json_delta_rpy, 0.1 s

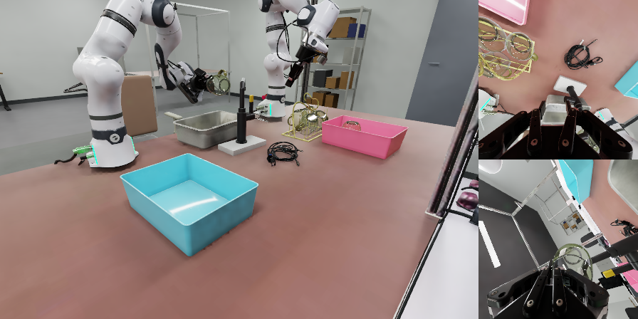R 70 -79 315, 94 -24 25, 34 48 -81, 8. L 324 178 291, -32 -28 -90, 39 -91 14, 46. Camera 990 -823 429, -64 65 -40, 71 70 1

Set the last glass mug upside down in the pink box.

{"right": {"position": {"x": 0.2, "y": 3.9, "z": 6.6}, "rotation": {"roll": -1.4, "pitch": -3.8, "yaw": 0.7}, "grip": 0.00}, "left": {"position": {"x": -9.8, "y": -9.1, "z": 6.1}, "rotation": {"roll": -1.9, "pitch": 1.1, "yaw": -2.9}, "grip": 0.53}}
